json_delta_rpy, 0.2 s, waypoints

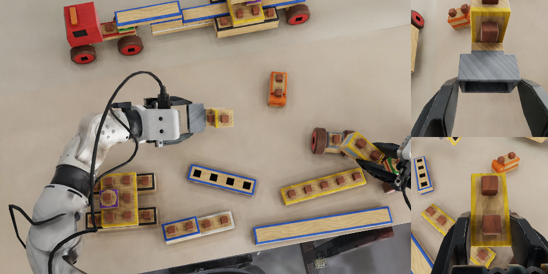R 279 -282 117, 56 66 -50, 75 -66 -2, 31. L 387 18 85, 23 -81 -55, -89 5 -44, 51. Camera 70 17 929, 31 -3 -95, -10 -100 0

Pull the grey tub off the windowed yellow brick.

{"right": {"grip": 0.00}, "left": {"position": {"x": -10.8, "y": -32.7, "z": 6.5}, "rotation": {"roll": -8.9, "pitch": 7.9, "yaw": 0.9}, "grip": 0.12}}
